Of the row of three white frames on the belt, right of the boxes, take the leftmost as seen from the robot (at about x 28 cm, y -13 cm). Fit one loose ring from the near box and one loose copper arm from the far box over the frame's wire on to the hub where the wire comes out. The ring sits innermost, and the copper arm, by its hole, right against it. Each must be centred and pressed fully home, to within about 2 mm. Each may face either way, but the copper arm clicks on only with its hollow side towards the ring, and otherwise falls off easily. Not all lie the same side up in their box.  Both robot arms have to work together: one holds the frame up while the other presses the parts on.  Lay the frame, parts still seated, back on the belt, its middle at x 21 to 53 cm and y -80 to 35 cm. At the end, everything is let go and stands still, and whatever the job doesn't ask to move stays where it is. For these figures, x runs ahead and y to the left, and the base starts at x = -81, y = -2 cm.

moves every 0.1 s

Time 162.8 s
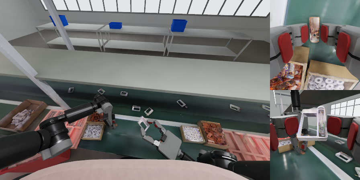C547 R522665316422484560561502579033e601624260 L455720337506600501519500402033e420600286 E500547

L500502501
L501502500
hold
L500501500
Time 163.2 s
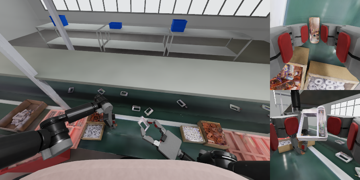C547 R522665316422484560561502579033e601624260 L455721337506600501519500402033e420599286 E500547

L500502500
L500502500
L500502500
L500502501
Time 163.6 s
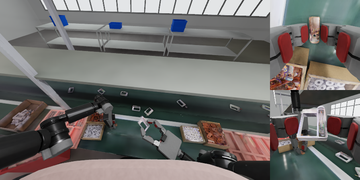C547 R522665316422484560561502579033e601624260 L455722337506600501519500402033e421599286 E500547

L500502501
hold
L500502500
L500502500
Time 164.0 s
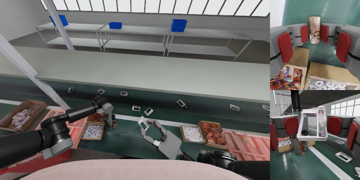C547 R522665316422484560561502579033e601624260 L455722337506600501519500402033e421598286 E500547

L501502500
L500500500
L500500500
hold
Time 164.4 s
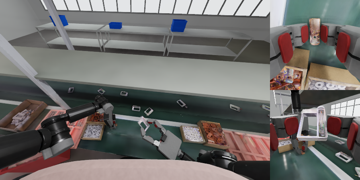C547 R522665316422484560561502579033e601624260 L456722337506600502518500402033e422598286 E500547

L501499500
L499500498
hold
hold
